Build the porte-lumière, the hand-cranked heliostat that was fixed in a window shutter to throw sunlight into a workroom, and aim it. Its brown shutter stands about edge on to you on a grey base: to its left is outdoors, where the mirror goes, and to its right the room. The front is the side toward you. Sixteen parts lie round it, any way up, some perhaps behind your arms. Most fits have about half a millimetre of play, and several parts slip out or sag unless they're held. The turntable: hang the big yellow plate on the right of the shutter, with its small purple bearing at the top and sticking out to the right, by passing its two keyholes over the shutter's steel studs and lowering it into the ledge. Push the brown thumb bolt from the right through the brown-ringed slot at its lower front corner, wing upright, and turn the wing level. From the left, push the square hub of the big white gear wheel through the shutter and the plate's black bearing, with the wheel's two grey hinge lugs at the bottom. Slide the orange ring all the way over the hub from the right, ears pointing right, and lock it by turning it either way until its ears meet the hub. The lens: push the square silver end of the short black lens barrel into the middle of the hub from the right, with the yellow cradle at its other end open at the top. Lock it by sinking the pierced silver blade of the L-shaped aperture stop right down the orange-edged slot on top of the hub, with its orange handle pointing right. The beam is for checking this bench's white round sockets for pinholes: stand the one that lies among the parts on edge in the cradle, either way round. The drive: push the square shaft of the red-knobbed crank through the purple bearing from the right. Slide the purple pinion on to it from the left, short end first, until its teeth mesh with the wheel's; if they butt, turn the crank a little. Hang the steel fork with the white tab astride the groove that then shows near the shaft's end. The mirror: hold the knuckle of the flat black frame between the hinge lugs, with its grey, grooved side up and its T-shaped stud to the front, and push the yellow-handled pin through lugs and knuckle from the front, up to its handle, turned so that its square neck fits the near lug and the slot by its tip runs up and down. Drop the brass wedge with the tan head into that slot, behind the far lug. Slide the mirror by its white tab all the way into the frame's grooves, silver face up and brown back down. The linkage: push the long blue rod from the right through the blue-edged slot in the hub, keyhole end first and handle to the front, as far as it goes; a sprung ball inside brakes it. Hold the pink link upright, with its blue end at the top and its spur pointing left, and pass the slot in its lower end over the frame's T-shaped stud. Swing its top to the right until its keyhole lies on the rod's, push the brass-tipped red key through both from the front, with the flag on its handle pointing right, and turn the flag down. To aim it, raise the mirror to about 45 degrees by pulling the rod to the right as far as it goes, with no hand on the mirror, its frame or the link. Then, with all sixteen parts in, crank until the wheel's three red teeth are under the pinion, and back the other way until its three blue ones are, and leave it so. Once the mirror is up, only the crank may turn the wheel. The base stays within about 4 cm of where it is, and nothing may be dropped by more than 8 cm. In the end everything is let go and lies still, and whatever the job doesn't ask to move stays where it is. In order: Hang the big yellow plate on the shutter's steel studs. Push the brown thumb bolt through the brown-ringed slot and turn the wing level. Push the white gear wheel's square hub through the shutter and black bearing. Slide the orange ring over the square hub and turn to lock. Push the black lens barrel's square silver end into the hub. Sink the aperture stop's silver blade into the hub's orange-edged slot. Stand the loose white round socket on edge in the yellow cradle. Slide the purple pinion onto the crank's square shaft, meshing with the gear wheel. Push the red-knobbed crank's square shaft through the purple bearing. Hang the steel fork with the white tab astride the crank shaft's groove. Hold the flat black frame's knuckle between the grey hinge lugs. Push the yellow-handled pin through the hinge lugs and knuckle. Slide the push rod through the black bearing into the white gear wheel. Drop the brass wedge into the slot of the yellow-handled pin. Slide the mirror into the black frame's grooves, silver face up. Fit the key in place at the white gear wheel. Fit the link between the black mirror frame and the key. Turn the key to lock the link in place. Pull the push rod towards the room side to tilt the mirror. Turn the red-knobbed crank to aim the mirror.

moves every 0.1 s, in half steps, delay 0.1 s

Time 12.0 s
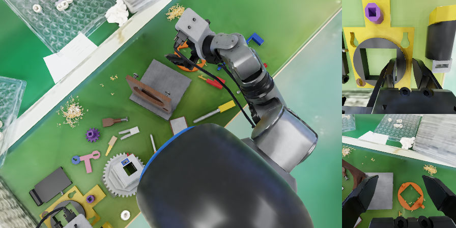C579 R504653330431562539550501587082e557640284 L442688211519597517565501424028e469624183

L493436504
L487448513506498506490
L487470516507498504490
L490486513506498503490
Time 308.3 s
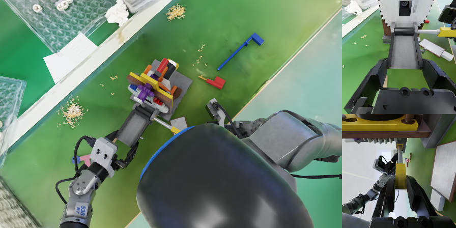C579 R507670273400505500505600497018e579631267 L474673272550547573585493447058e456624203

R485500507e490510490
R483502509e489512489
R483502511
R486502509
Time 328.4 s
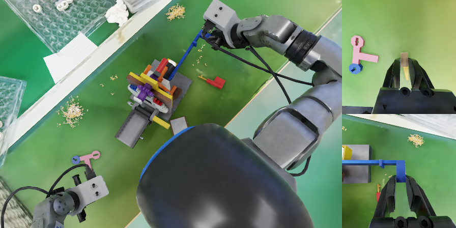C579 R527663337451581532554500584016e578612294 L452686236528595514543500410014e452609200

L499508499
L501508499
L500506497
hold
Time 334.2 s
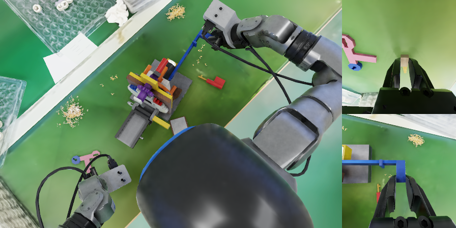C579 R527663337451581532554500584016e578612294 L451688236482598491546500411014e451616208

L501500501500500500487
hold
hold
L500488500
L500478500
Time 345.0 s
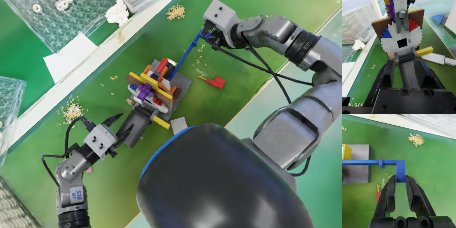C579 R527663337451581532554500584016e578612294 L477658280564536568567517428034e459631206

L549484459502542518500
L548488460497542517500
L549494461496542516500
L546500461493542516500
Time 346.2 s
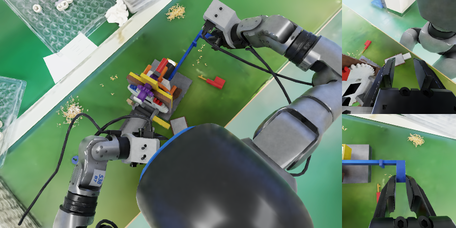C579 R527663337451581532554500584016e578612294 L501657264578562503491516402034e456628217

L538504501497540520500
L538506504500540520500e506482573
L533510507503538520500e508476572
L530516507503536520500
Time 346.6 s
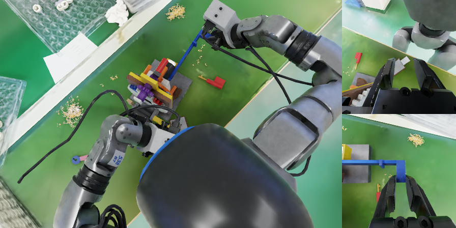C579 R527663337451581532554500584016e578612294 L509657264568571483464513408034e457628230

L530520507507536518500
L523520508511536520500
L514522508514536520500e517474551
L510524510516536521500e517468548
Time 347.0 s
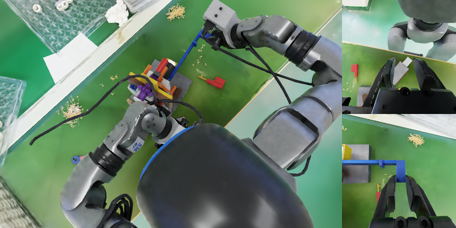C579 R527663337451581532554500584016e578612294 L514660265554579472442512419034e461625240

L507528507516536518500
L507530504514536517500
L500532506516536518500
L496532507517536520500e522480532
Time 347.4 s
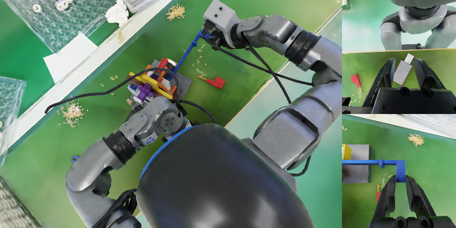C579 R527663337451581532554500584016e578612294 L516665265538587469424510436034e465621248

L489534506516538518500e519476530
L486534503514538517500
L484532499510536513500
L483526500510530510500
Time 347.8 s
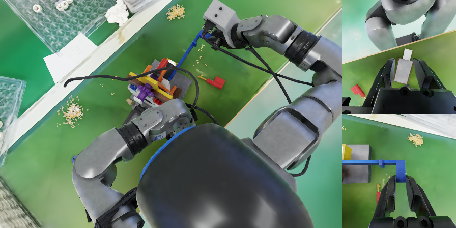C579 R527663337451581532554500584016e578612294 L515671265520593469410505456034e468619252

L486520503507524507500
L490514504506518506500
L494512506504512504500e509488511
L496512504503506503500e507488510
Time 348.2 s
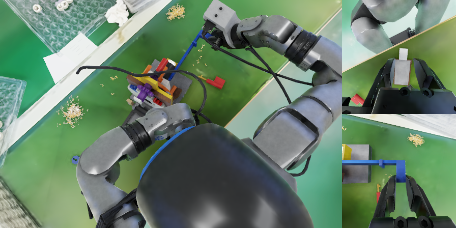C579 R527663337451581532554500584016e578612294 L512675264512595470405502470034e470619253

L499514501
L500516500500502500500
L501510504
L500504506
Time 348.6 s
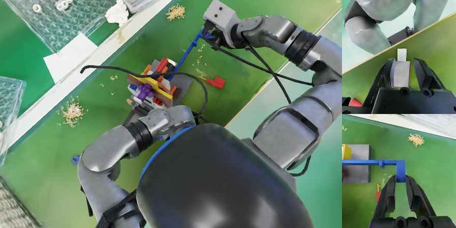C579 R527663337451581532554500584016e578612294 L512678263509595470404501472034e471618254

L501500504
L501500504
L503500506
L503498506
L501498504
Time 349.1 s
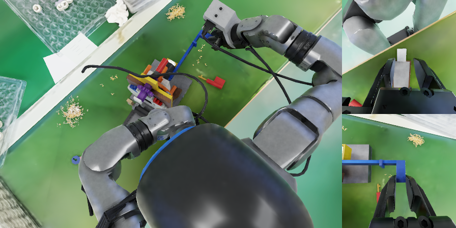C579 R527663337451581532554500584016e578612294 L512678263509595470404501473034e471619254

L503498503
L503498503
hold
hold
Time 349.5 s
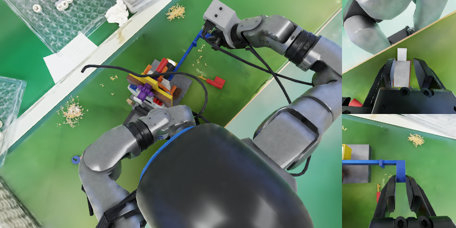C579 R527663337451581532554499584016e578612294 L512678264510595470404501473034e471619254

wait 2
L503510500503502500500
L506522500
L503530500
L500534497
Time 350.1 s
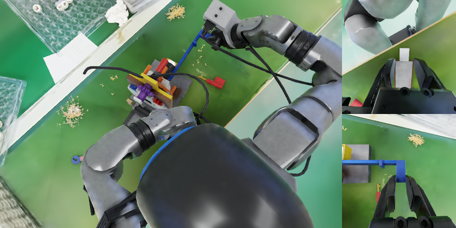C579 R527663337451581532554500584016e578612294 L513680264511595472404503473034e472620254

L499532496
L499532493
L496526493
L496522493
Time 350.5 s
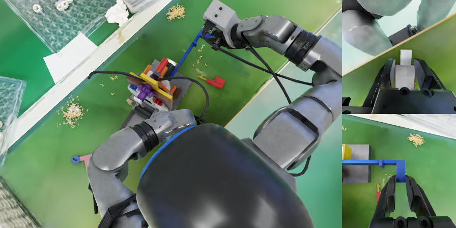C579 R527663337451581532554500584016e578612294 L514685264511595472404503473034e474623254

L496516493
L499512493
L497508494
L497506497
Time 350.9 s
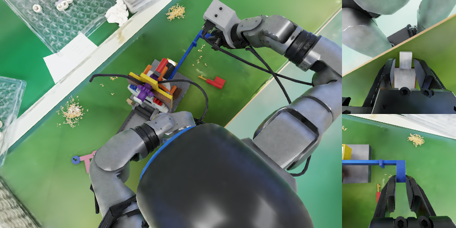C579 R527663337451581532554500584016e578612294 L514687263510595472404502473034e475624254

L497504497501502501466
L499502496501502501466
L499502493500502503479
L499502493499502501479
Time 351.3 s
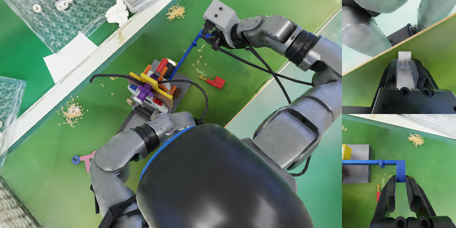C579 R527663337451581532554500584016e578612294 L514688263510596473404502473022e475624253

L499502496499502501479
L499502496
L497502497
L497492492
L496482487
L496464479
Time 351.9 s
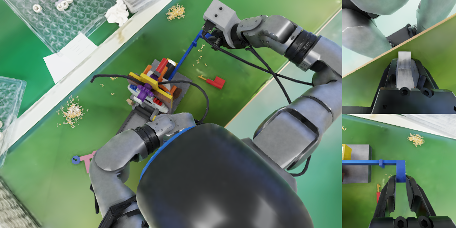C579 R527663337451581532554499584016e578612294 L513687262509596472403502474022e474624253

L494452475
L501462482
L506478491
L506490500
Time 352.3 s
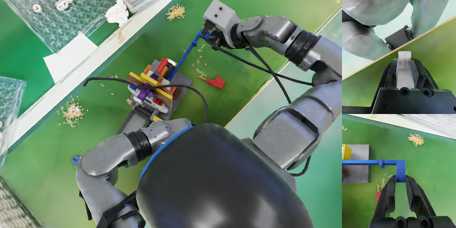C579 R527663337451581532554499584016e578612294 L511682258508596472403501474022e469621252

L503494503
L503494503
L503494506
L503496503
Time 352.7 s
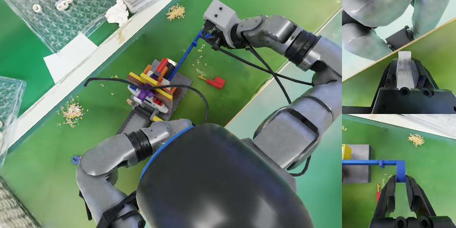C579 R527663337451581532554499584016e578612294 L512681258509596473403501475022e469621252

hold
hold
hold
L479496482497500497490
L456492465491502494490
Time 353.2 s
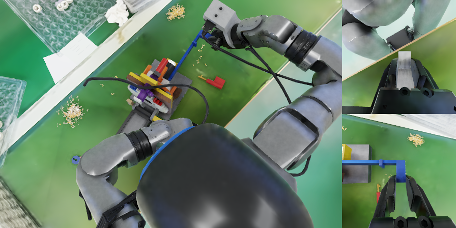C579 R527663337451581532554500584016e578612294 L512681258509596472404502474022e468621251

L443490450491508494490
L444494445493512493490
L449496447494514494490
L443502450497518497490
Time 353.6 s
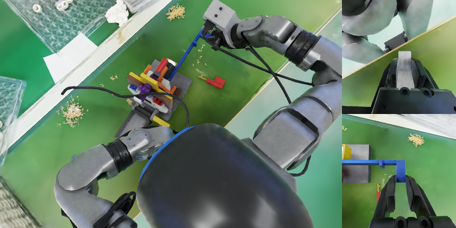C579 R527663337451581532554499584016e578612294 L502679251512594468403504474022e460618245

L440504450497520500490
L439506451497520500490
L437508453500520500490
L433510451501520501490
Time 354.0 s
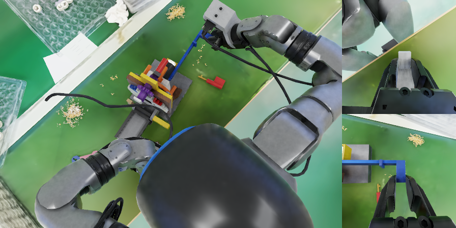C579 R527663337451581532554499584016e578612294 L491680243510593466402504482022e454614237

L435512455501520504490
L435512458501520504490
L433512462503518503490
L436512465501516504490e490496456
